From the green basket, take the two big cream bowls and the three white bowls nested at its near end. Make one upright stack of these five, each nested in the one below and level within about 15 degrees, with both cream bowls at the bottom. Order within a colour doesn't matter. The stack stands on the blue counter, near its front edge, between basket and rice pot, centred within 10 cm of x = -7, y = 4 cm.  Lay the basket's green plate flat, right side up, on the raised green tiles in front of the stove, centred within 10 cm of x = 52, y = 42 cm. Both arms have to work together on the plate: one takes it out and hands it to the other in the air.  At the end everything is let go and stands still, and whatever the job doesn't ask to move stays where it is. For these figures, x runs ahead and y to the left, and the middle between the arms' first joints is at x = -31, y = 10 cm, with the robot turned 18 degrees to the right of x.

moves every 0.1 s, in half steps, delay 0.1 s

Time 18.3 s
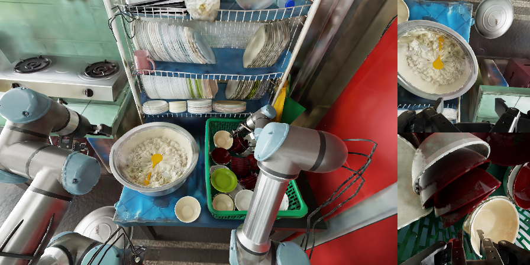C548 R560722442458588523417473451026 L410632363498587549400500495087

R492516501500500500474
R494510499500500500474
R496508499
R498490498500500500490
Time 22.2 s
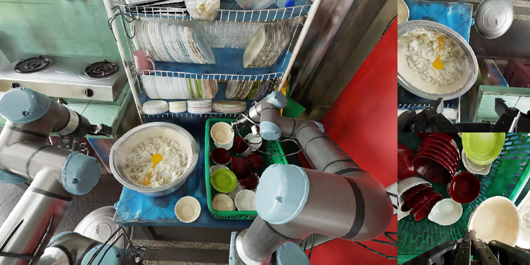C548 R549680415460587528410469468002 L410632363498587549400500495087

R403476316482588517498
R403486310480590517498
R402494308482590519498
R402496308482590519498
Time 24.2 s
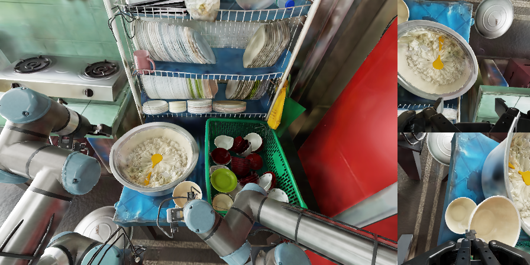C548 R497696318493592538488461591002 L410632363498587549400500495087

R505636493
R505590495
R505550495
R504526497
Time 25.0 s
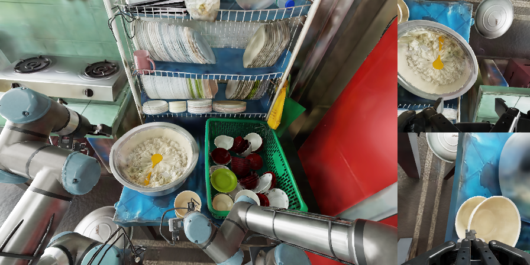C548 R498716317493592539488461591002 L410632363498587549400500495087

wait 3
R500516498
R498536498
R495546497
R495552497
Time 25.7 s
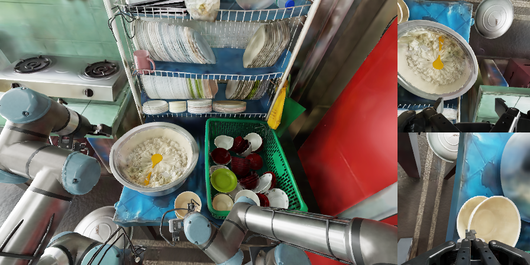C548 R498718317493592538488461591002 L410632363498587549400500495087

R498548498
R498544498
R500534500
R500524500
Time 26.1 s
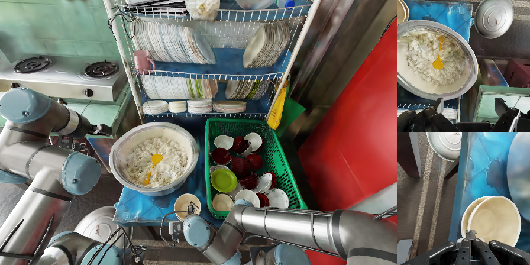C548 R497724317493592538488461591002 L410632363498587549400500495087

R500514500498500502524
R500506500498500502524
R500500500498500502524
R500498498500500500524
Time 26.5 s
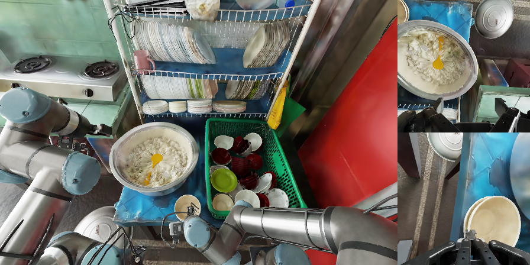C548 R497726316493592538489461591009 L410632363498587549400500495087

R501472490500500500509
R503446479
R504414473
R504390471
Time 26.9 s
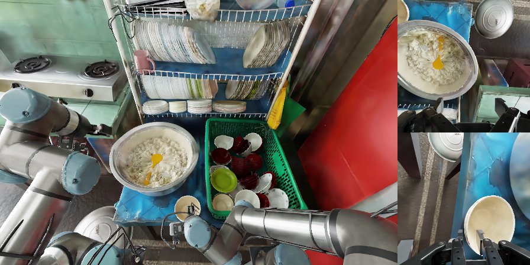C548 R498723315493592538488462592026 L410632363498587549400500495087

R505358479496500499500
R509332489492500497500
R523318505479498491500
R539310519468498486500
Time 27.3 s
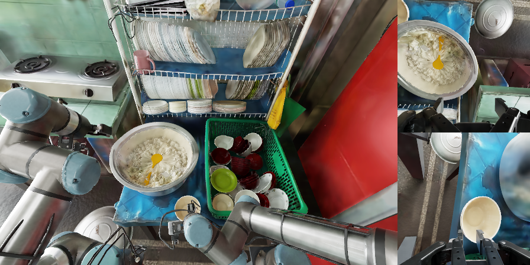C548 R498708313494593536488463592026 L410632363498587549400500495087

R573338546459496482500
R605368570453496478500
R632410593449496479500
R648444606449496479500
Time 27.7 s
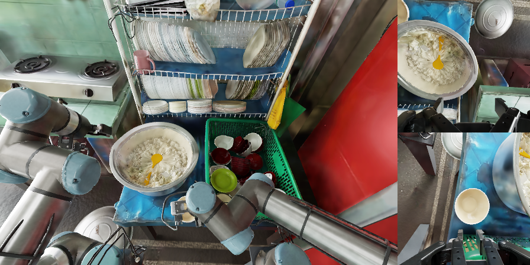C548 R505689318501598521485479597026 L410632363498587549400500495087

R658468615449496481500
R662482619451496481500
R665492622451496481500
R665496622451496481500
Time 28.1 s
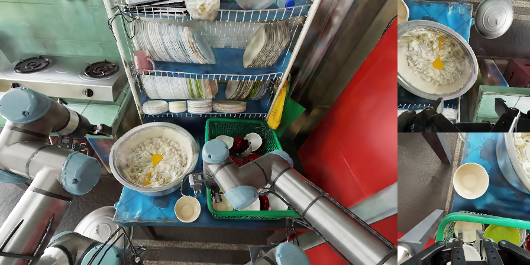C548 R524684332510600501482501598026 L410632363498587549400500495087

R664518618453496482500
R663538614455498482500
R649578596464498487500
R634612578472498488500
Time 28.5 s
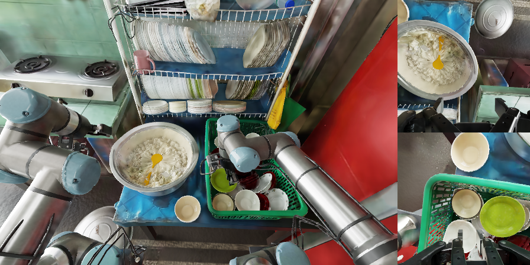C548 R543686346518597482482522596026 L410632363498587549400500495087

R608630553481498493500
R585642532489498495500
R557610518494500497500
R533574507
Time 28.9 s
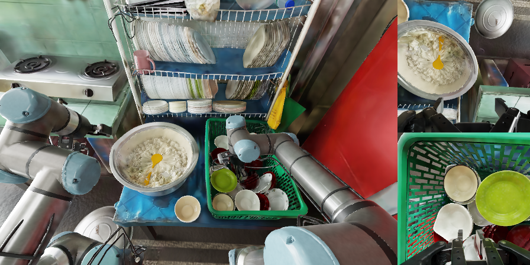C548 R557700354521594473482531593026 L410632363498587549400500495087

R519542503
R508520501
R504510501
R502504500
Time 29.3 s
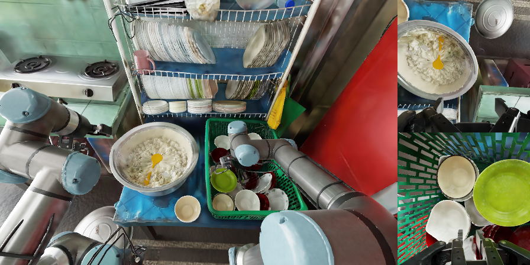C548 R560707355522593472483532593026 L410632363498587549400500495087

hold
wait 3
R505522493
R510548486
R515574478500500498500
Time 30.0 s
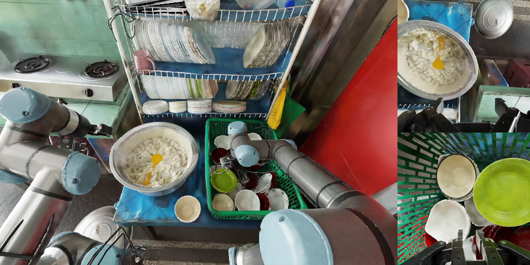C548 R560708354522593472483532593026 L410632363498587549400500495087

R518592473499500496500
R518590473
R517582475
R515570478
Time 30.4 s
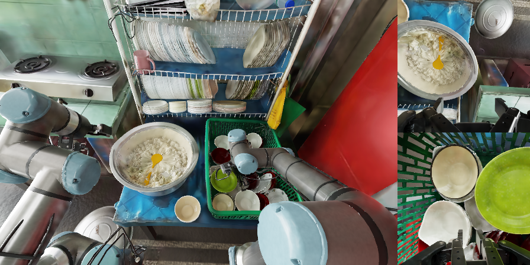C548 R562718352523593472483533593026 L410632363498587549400500495087

R514560482
R510544486
R509532491
R505520493500500500474
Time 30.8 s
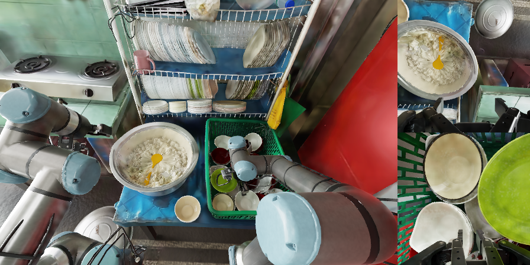C548 R564725349524593472483533593026 L410632363498587549400500495087

R503512495500500500474
R502508498500500500474
R502504498
R500488500500500500490
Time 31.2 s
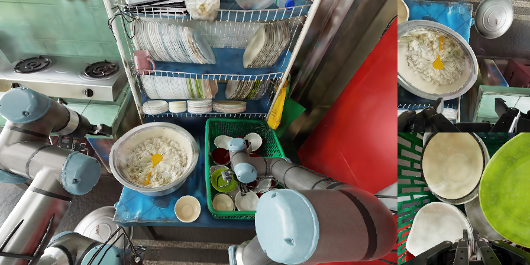C548 R564727349524593472483533593009 L410632363498587549400500495087

R500472502500500500492
R500456502500500500493
R499444504500500500493
R497428508
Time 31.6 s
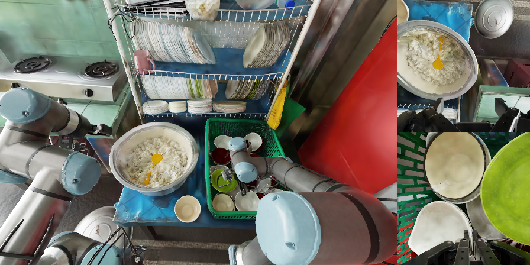C548 R564725348524593471483533593007 L410632363498587549400500495087

R498416512
R494394517
R491374521
R479352523
